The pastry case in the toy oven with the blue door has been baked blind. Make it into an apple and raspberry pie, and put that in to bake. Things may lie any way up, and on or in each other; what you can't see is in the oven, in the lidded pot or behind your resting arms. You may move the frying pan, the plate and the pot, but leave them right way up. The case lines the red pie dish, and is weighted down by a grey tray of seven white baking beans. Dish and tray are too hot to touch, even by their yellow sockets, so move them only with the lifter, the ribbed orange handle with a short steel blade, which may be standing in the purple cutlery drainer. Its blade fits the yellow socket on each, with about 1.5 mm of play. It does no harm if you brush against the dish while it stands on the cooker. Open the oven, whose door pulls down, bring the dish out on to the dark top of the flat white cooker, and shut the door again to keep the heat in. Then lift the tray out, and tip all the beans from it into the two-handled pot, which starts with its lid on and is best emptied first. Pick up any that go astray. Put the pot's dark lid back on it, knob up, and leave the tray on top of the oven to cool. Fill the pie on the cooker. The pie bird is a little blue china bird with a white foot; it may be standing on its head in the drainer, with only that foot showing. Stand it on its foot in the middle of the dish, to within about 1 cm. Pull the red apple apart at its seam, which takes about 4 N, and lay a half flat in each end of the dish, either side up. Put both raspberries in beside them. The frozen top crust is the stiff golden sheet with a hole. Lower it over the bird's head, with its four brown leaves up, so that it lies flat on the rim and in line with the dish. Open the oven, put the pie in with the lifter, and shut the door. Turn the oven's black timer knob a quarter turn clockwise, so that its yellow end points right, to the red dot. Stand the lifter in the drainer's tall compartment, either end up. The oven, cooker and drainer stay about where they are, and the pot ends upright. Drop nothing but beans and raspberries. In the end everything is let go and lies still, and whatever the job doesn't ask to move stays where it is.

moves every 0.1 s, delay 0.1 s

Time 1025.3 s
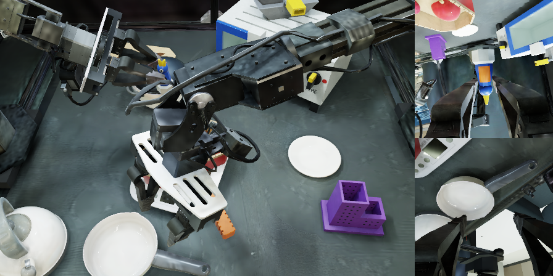C551 R480609305476595480561499421059 L482589360586550500509486599018

L508520481495512498490
L508519486494510500490
L509519488495510502490
L510520488495511503490
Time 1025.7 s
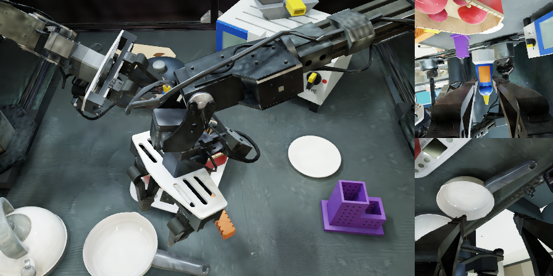C551 R480609305476595480561499421059 L484596352586548483525490596018

L510515491496510502490
L509507495498506500490
L509505496497505500490
L509505496497505500490
